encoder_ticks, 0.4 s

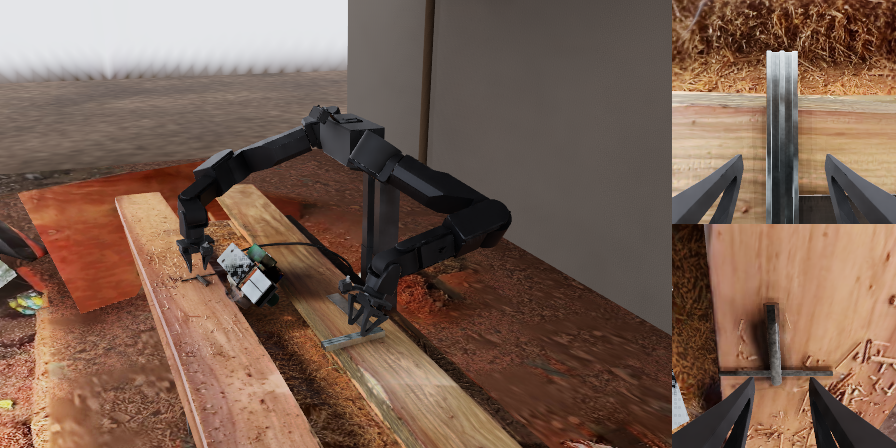R joints -69 11 85 -59 -58 50 73, 606 -22 130, 1 1 -100, 99 17 1, 42. L joints -55 -42 37 116 55 -1 -51, 282 483 128, 47 5 -88, 9 -100 0, 63. Torso joints 17. Base. Camera 817 1732 898, -33 -88 -34, -93 36 0
1267,2173,3016,1380,1383,2618,2879,42,1420,1565,2470,3371,2669,2041,1470,63,17,0,0,2048

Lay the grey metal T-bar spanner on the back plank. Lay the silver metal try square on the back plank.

1267,2164,3052,1399,1388,2620,2839,42,1433,1565,2447,3352,2657,2038,1484,62,17,0,0,2048
